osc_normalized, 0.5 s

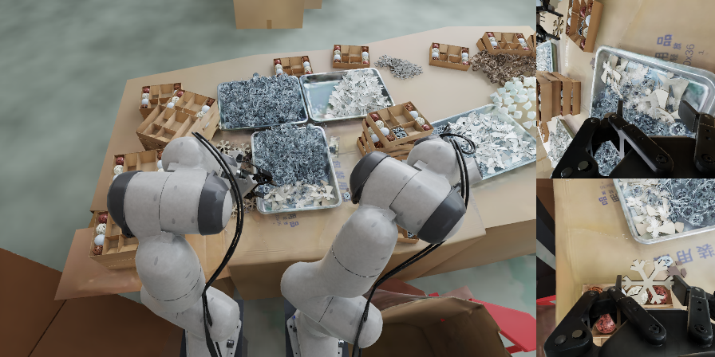R 408 -421 121, 12 66 -74, 99 -17 1, 66. L 448 -21 129, 6 -73 -68, -26 65 -72, 73. Camera -154 -38 1142, 54 2 -84, 0 -100 -2

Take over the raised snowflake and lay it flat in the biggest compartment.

[-0.018, -0.297, -0.084, -0.341, 0.053, 0.004, 0.40, 0.014, 0.215, -0.064, 0.334, 0.071, 0.106, -0.65]
